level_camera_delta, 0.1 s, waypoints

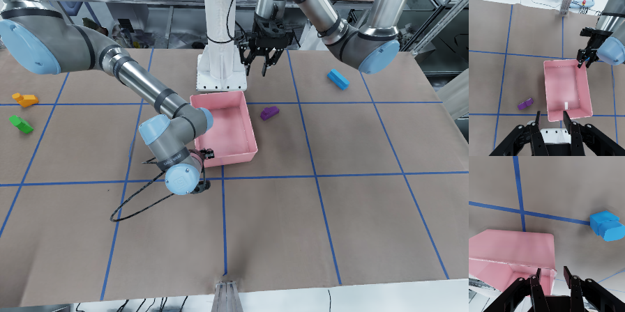R -112 695 335, -3 79 62, -98 11 -18, 52. L 94 480 537, -6 99 -14, -99 -8 -10, 52. Camera 789, 4 91 42, 100 -5 0

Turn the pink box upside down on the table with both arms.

R498505504500500501501 L500499501500500499501
